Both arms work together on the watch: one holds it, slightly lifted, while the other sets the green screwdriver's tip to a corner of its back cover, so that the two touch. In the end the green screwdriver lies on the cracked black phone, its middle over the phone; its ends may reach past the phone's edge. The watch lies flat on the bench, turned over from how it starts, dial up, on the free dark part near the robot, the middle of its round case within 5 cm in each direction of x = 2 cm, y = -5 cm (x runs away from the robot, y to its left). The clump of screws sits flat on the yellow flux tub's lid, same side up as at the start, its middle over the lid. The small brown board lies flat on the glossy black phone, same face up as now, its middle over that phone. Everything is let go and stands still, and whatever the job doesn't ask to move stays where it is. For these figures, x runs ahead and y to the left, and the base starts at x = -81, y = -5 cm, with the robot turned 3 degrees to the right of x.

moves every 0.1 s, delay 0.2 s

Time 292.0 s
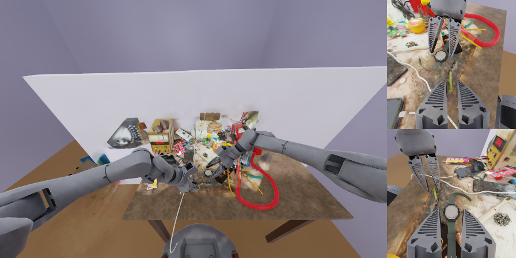C534 R523656359440579489485502599071e609573287 L507657334547584525545502411032e394562281 E500536

R497503499e502495503 L501499505
R497503499e502494503 L501501502
R499498506 L502501501
R499500503 L502501501
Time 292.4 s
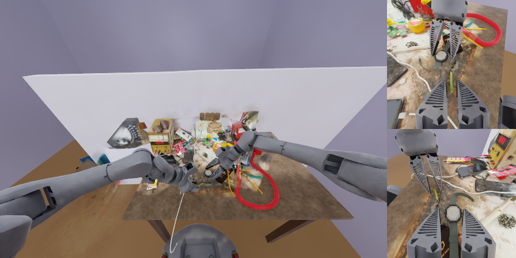C534 R521658358440579488484503599071e609573287 L507658334547584526545502411032e394561282 E500536

R498501501
R498500500
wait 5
R499500500500500500491 L500500500500501500491
R499500500500500500491 L500500500500501500491
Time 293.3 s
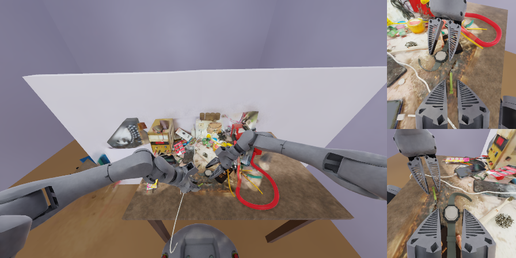C534 R521657359440579489485502599071e609572288 L508658335547584526545502411032e395561282 E500536

R499500500500500500483 L500500500500500500483
R500500500500500500483 L500500500500500500485
R500500500500500500483 L500500499500500500488
R500500500500500500483 L500500499500500500492
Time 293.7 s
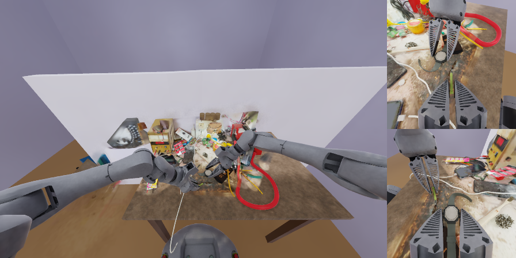C534 R521657359440579489484502599052e609572288 L508658335547584526544502410012e395561282 E500536

R500500500500500500491 L500500499500500500493
R500500500500500500491 L500500499500500500495
R500501500500500500491
R500497500 L500495499
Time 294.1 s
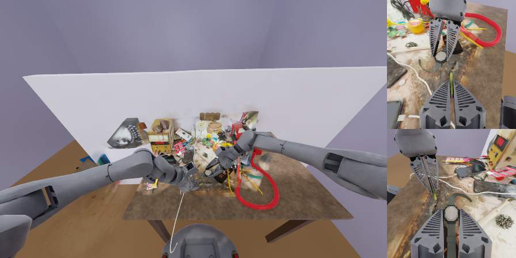C534 R521657359440579489484502599049e609572288 L508658335547584526544503410008e395561282 E500536

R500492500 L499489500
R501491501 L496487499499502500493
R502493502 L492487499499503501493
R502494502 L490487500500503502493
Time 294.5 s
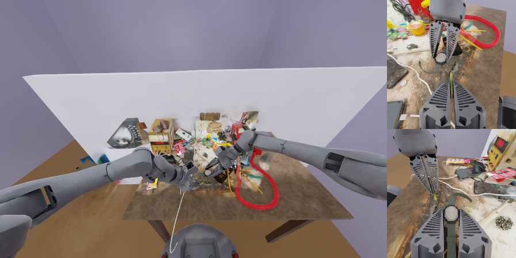C534 R520656358440579489484502599049e610572288 L508656335548584526544502410008e394560282 E500536

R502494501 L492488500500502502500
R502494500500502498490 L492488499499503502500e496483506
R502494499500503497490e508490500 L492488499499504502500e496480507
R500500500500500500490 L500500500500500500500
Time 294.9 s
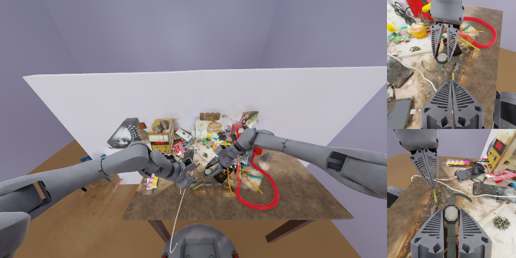C534 R521654358440579489484502599049e611571288 L505651335547585524541503409000e393556283 E500536

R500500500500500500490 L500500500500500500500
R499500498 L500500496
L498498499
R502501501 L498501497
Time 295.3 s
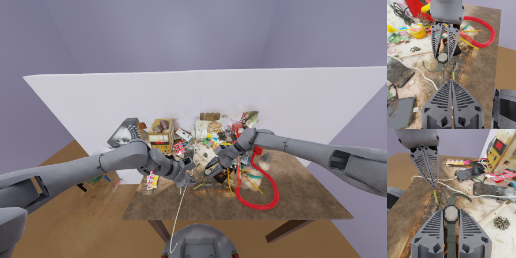C534 R520653357441580490485502599049e612569288 L504650335547585523539504408000e392553284 E500536

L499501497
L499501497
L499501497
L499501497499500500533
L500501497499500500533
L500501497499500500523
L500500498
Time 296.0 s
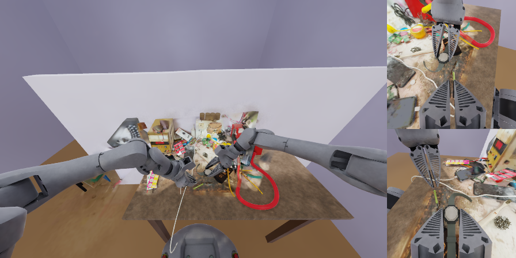C534 R520653357441580490486502599049e612569288 L503649335547585523539504408020e392552284 E500536

L500500498
L500500498
L500500498
L501501498
L501502498
L501503499
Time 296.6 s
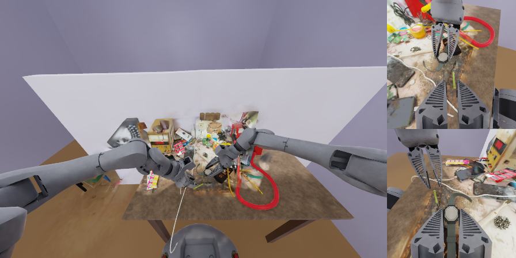C534 R520653358441580490486502599049e612569288 L504649335547585523539504408032e392552284 E500536

L500504499
L500504499
L500504499
L500504500e500496503
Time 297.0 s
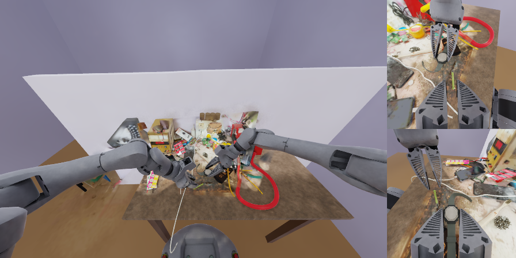C534 R520653357441580490486502599049e612569288 L504650334547585523539503408032e392552284 E500536

L500504500500499500500e500495503
L502499504
L502501502
L502502500
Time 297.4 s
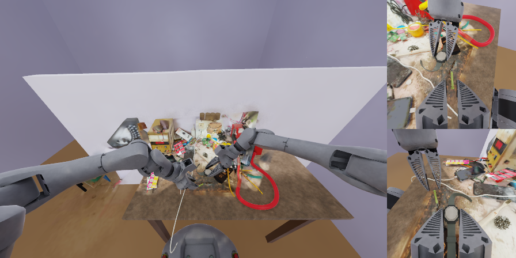C534 R520653357441580490486502599049e612569288 L504651334547585523539503408032e392552285 E500536

L502502500500499499500
L502503500
L502504499
L502503499
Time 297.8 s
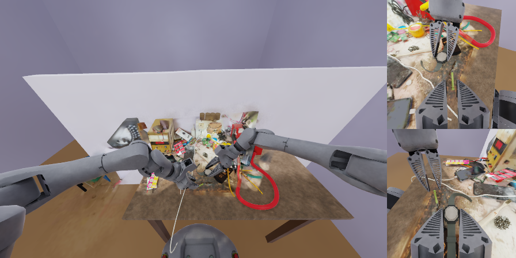C534 R520653357441580490486502599049e612569288 L505652334547585523540503408032e393552285 E500536

L502503500
L501503500
L501503500500499499500e500497502
L502503501
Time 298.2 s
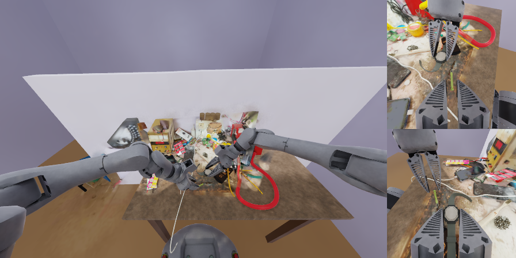C534 R520653357441580490486502599049e612569288 L506653334547585523540502409032e393553285 E500536

L501501504
L501502501
L502502500
L502503500
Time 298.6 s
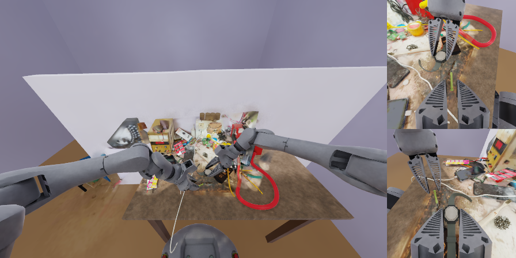C534 R520653357441580490486502599049e612569288 L506654334548585523541502409032e393553286 E500536

L502503500
L501503501
L501503502500499500500
L501503501
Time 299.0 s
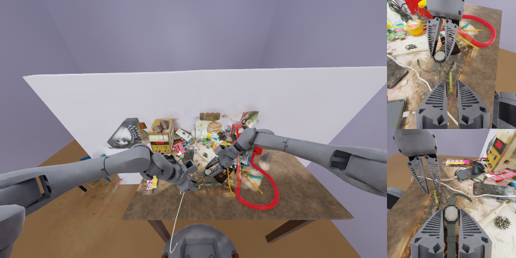C534 R520653357441580490486502599049e612569288 L507654333548585523541502409032e393553286 E500536

L502503499
L502503499500499499500
L502504499
L501503499
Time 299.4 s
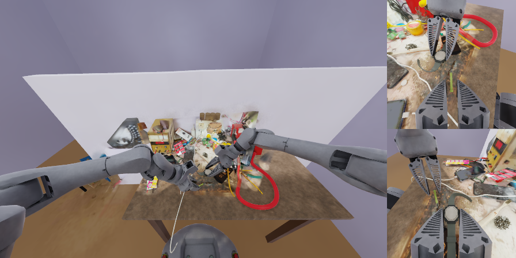C534 R520653357441580490486502599049e612569288 L507655334548585524542502409032e394554286 E500536

L500503501
L500503501
L500504501
L500504500
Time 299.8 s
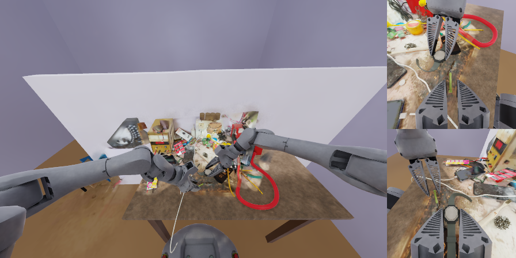C534 R520653357441580490486502599049e612569288 L507656333548584524543501410032e394554286 E500536

L501503500
L501503500
L501503500
L501504500
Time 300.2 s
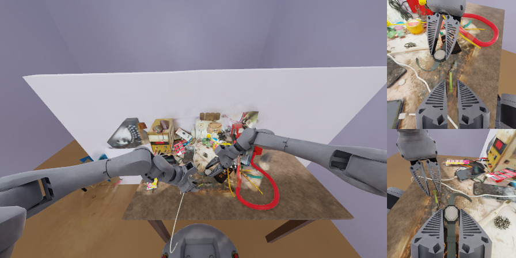C534 R520653357441580490486502599049e612569288 L507657334548584524543502410032e394555285 E500536

L501504500
L501503499
L501502499
L501502500
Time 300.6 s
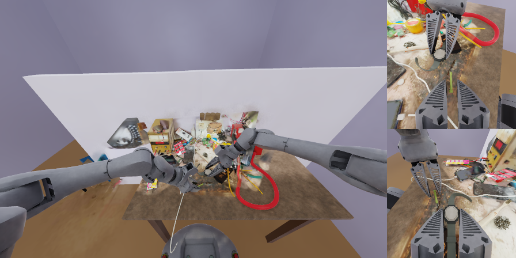C534 R520653357441580490486502599049e612569288 L507658334548584524543502410032e394555286 E500536

L501503500
L500503500
L500503500
L500503500
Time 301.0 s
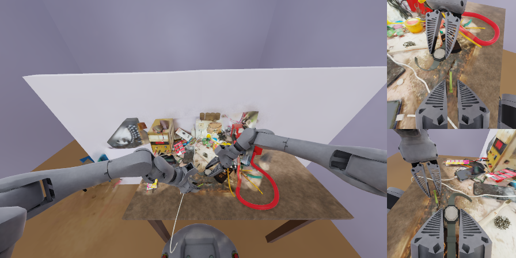C534 R520653357441580490486502599049e612569288 L507659334548584524543502410032e394556285 E500536

L500503500
L500500500
hold
hold
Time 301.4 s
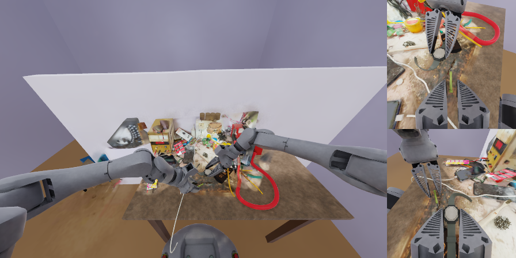C534 R520653357441580490486502599049e612569288 L507659334548584524543502410032e394556285 E500536

hold
L500500500500500500491
L500500500500500500491
L500500500500500500483
L500500500500500500485
L500500500500500500488
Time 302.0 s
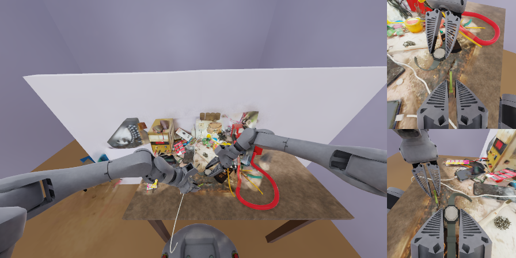C534 R520653357441580490486502599049e612569288 L507659334548584524543502410020e394556285 E500536

L500500500500500500492
L500500500500500500492
L500500500500500500495
hold
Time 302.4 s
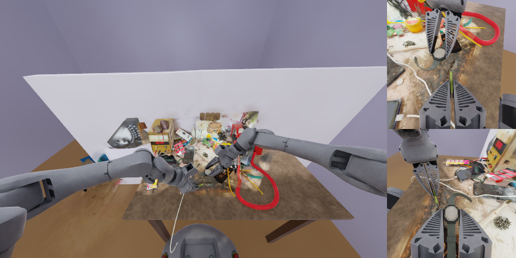C534 R520653357441580490486502599049e612569288 L507659334548584524543502410008e394556285 E500536

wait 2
L500497500
L500493500
L497489501
L495487501500502501493
L494488502
R500498499500501499490 L493488502500502501493
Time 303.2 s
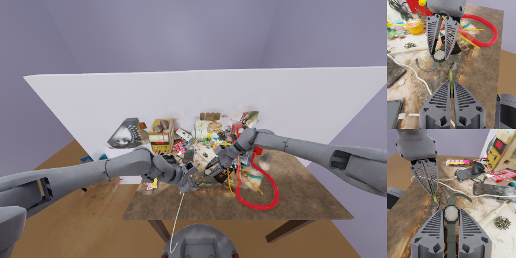C534 R520653357441580490486502599049e612569288 L507656333548584524542501409008e393554285 E500536

R500497498500502498490 L492488501499502502493
R500496498500503497490 L491487501499503502493
R501496499500503498490 L493488501
R501495499501503498490 L492488504501503502493
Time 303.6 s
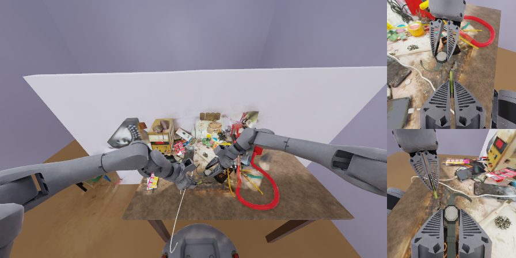C534 R520653357442581490487503599049e613568287 L505651333547585522539501408008e392550286 E500536

R501495500501504498490 L492488504500504502493
R500495499500504497490 L492486506500504502493
R501496500500503498490 L492490506501502502493
R500495500501503498490 L495491510501506503493
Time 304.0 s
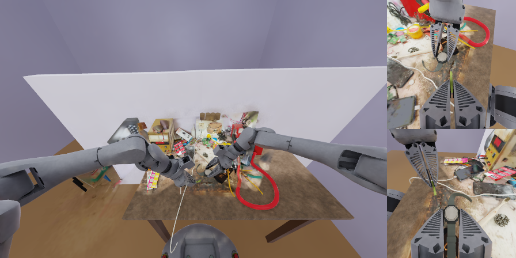C534 R520651356445583493492503600049e615567286 L502647333547586519535501406008e391546286 E500536

R501494499501504497490 L497492512500510505493
R501494498500503497490 L498491515500509505493
R501495499500503497490 L500490515500509505493e512482522
R500495500500504497490 L499492514500509505493e513480522
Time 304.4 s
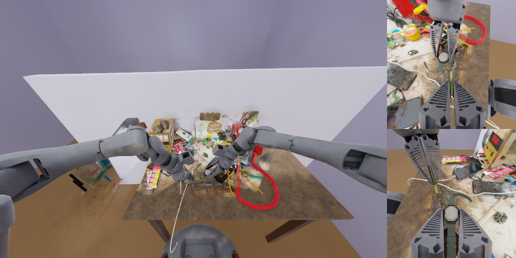C534 R520650355448585495496503600049e616566286 L501644336545588514525502403008e393542290 E500536

R500495500501503498490 L500488519502508504493
R501495500501502498490 L502490516502507503493
R501496499500503498490 L503492512501506502493
R500496500500503498490 L502493511500506502493
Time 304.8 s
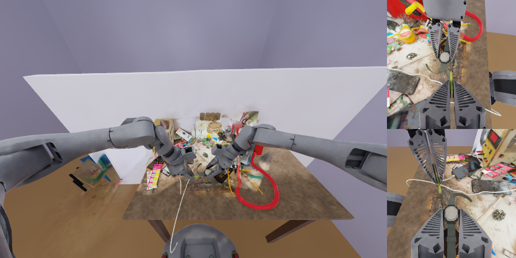C534 R520648354451587497500503600049e617565286 L500642339540591508513503401008e398537298 E500536

R501496500 L501494510500506502493
R500496501501502499490 L502494510501505502493
R500497501 L502495509501505502493e509486510
R501498499500501499490 L501495507500504502493e509486509
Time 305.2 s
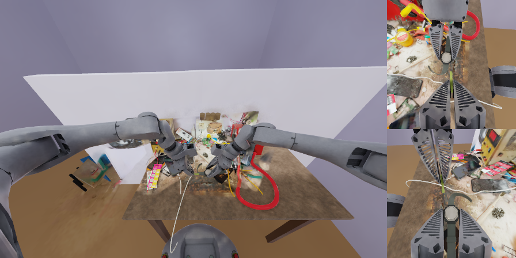C534 R521647353452588499504503600049e617564286 L500640342537593504505502400008e401533302 E500536

R501498500500501499490 L502493509501503501493
R500498501500502499490 L502496507501503501493
R500497501 L501497505500503501493
R499497500501501499490 L500497505500503501493
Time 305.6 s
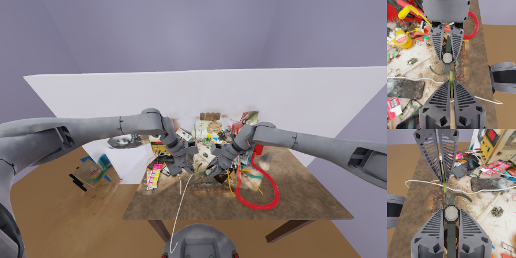C534 R521646353454589500505503600049e617564286 L500639344535594502500502400008e404529305 E500536

R500498500 L500498506500503501493
R500498500 L501498505500503501493
R501498501500501499490 L501498505
R500498501 L500498504501502501493
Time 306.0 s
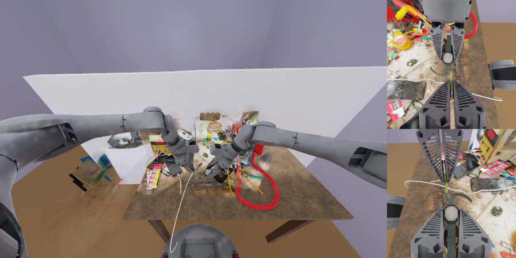C534 R521646353455589501507503600049e617563286 L500638345534594500496502400008e405527307 E500536

R499498501 L500498504501502501493
R499498501501501500490 L501498504500503501493
R499498501 L500499504
L500498504500502501493
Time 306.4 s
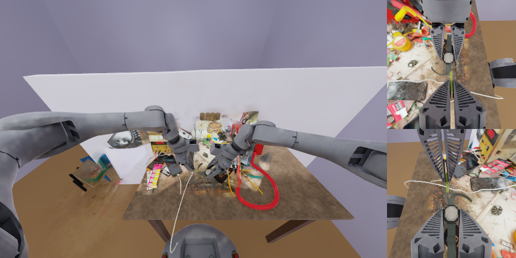C534 R521645353456590501508503600049e617563286 L500637346533594499493502400008e407526308 E500536

R501500499500501499490 L500498503500502501493
R501499499 L501498504501502501493
L500499504501502501493
R499498501500501499490 L500499503500503501493
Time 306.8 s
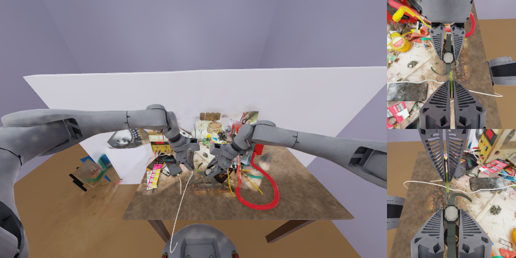C534 R521645352456590502509502600049e617563287 L500637346532595498491501400008e408525309 E500536

L500499503
R499498501 L500499503
hold
hold
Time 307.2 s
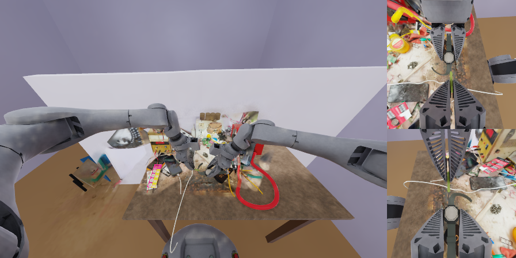C534 R521645352457590502510503600049e617563287 L500636347531595497488501401008e409524309 E500536

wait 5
L501501500
L502503500500501500493
L502504500
L501503500
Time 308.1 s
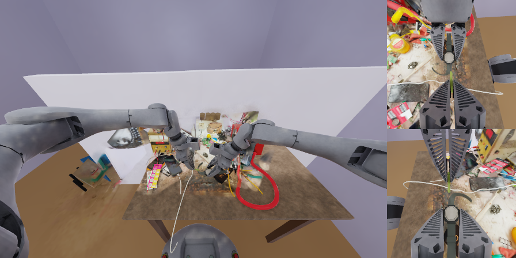C534 R521645352457590502510502600049e617563287 L500637348531595498488501401008e410524310 E500536

L501503499499501500493
L501504499
L502503500499501500493
L502503499
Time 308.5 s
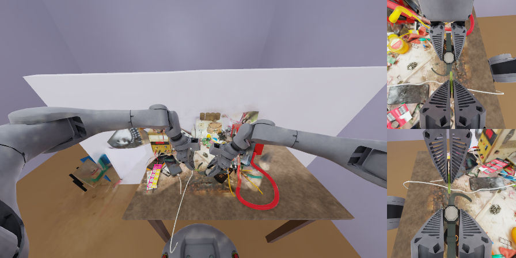C534 R521645352457590502510502600049e617563287 L501638348531595497486501401008e410524310 E500536

L501502499500501499493
L500503499
L500503499
L501503499
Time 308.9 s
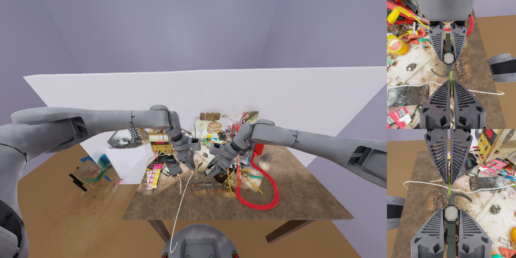C534 R521645352457590502510502600049e617563287 L501638348531595496485501401008e411525311 E500536

L501503500
L501504501
L500503501
L501503500
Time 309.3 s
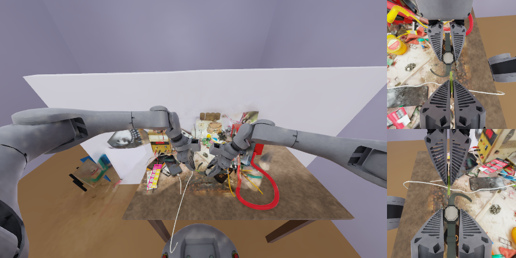C534 R521645352457590502510502600049e617563287 L502639347531595496485500401008e411525310 E500536

L501504500
L501504500
L500502501
L499502501
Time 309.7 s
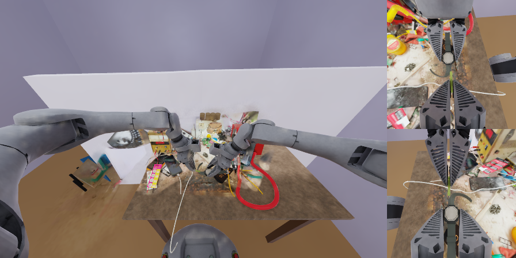C534 R521645352457590502510502599049e617563287 L502640347532595496485501401008e411526311 E500536

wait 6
L496497501
L492493502
L491490505500499500493
L492489507500498500493
L495491510501495499493
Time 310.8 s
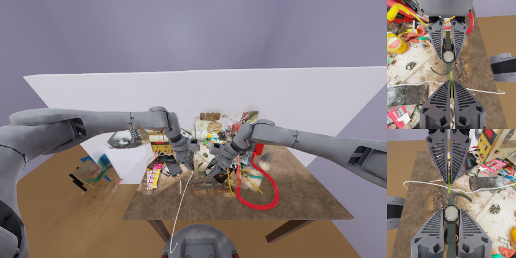C534 R521645353457590502510502599049e617563287 L500639348531595496486500401008e410525310 E500536

L499493513501491498493
R499498501496505505490 L500496512500490498493
R498495502492511510490 L500498512500490498493
R502498503491514511490 L500498513500490498493
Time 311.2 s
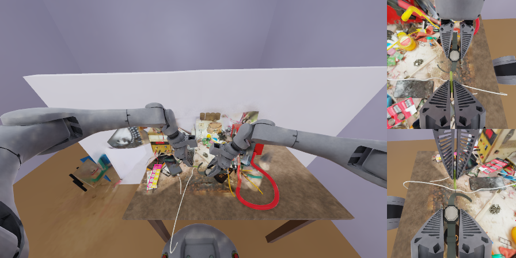C534 R520644352456590502511503599049e617563287 L498636353533594500493502400008e408524309 E500536

R503499502490513511490 L500498512500490498493
R503500501490513511490 L500498512500489498493
R502499502490513511490 L499499511500489498493
R502500502490513510490 L498502510500488497493
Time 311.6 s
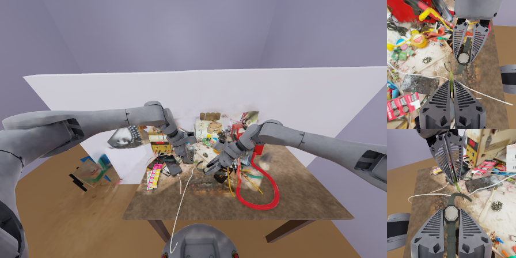C534 R520641354442581499525519595049e619565283 L499635360535593506507504400008e407527308 E500536

R502499503490513510490 L498503510500487497493
R502499502490514511490 L496506508500487498493
R503499502490514511490 L496508507500488498493
R503500501490513510490 L496510504500488498493
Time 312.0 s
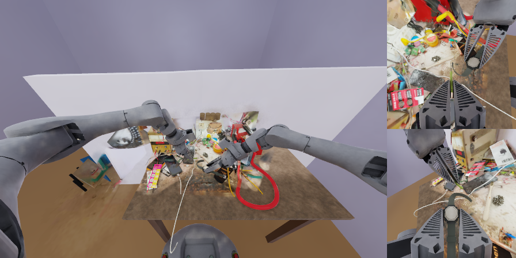C534 R520639354429570500537537585049e620566278 L499635366537592515524506403008e406531306 E500536

R503500502490513510490 L495510504499488497493
R503500502490513511490 L495511502499488497493e496509495
R503500502490513511490 L495511504500487498493e496507496
R502500502490513510490e501509482 L497507508501487498493
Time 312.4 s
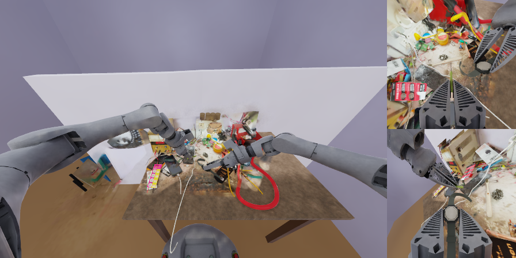C534 R520637355418558505544555571049e622568272 L497638370537590522541506409008e404537304 E500536

R502500502490513510490e501510481 L498507508501488497493
R501504496488513511490 L497510504500488497493
R501502498489513511490 L497510504500488497493e497508496
R502501500490513510490 L498509505500488497493e498505497
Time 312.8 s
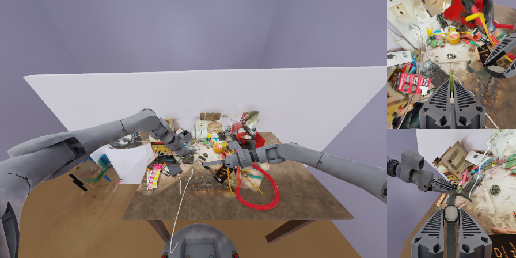C534 R520635356412545514544571554049e623571266 L495640375535588531557507418008e403541302 E500536

R502501500490513510490 L497505510501488497493
R501500500490513511490 L498506510501488496493
R501500500489513511490 L499507507501488496493
R500500499489512511490 L499508507500488496493
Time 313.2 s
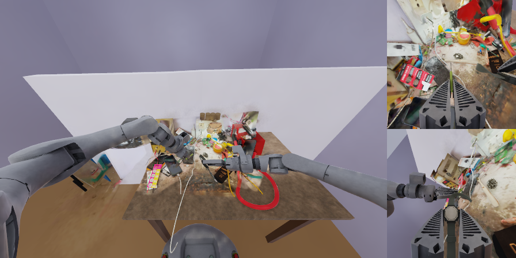C534 R519633357409532525540585535049e624572259 L493644379532587538570506429008e402545300 E500536

R500499499490512510490e499508479 L499508507500488497493
R501502498494507506490e498507484 L500504504500492498493
R498507492493506506490 L502504502500495498493
R498501498493508507490 L501505505500495498493
